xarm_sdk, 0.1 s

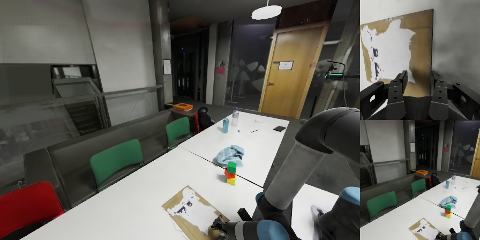R 412 319 32, 61 -9 -79, -78 10 -62, 39. Camera 289 706 720, 61 -71 -36, -76 -65 -2
arm.set_servo_cartesian([412.2, 318.8, 32.0, -141.8, -0.4, -97.9])
arm.set_gripper_position(388)

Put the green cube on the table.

arm.set_servo_cartesian([413.1, 318.1, 48.7, -153.2, -0.2, -97.9])
arm.set_gripper_position(795)
